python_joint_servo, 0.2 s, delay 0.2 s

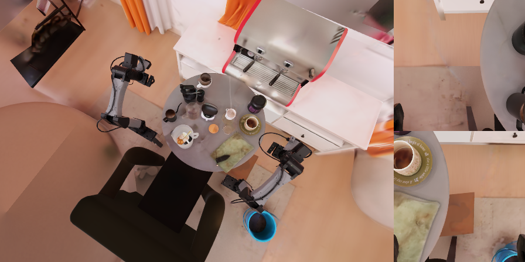R joints -14 77 99 -85 -7 -12, 272 -445 315, 48 1 -88, 1 -100 -1, 98. L joints 14 76 97 -83 6 12, 272 451 312, 49 1 -87, 2 -100 0, 98. Camera -78 -115 1263, 22 13 -97, 51 -86 0
right.servo_j([-0.236, 1.337, 1.732, -1.480, -0.122, -0.212])
right.gripper.move(0.098)
left.servo_j([0.244, 1.324, 1.701, -1.450, 0.105, 0.204])
left.gripper.move(0.098)

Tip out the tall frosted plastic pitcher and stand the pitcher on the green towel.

right.servo_j([-0.205, 1.298, 1.660, -1.455, -0.201, -0.292])
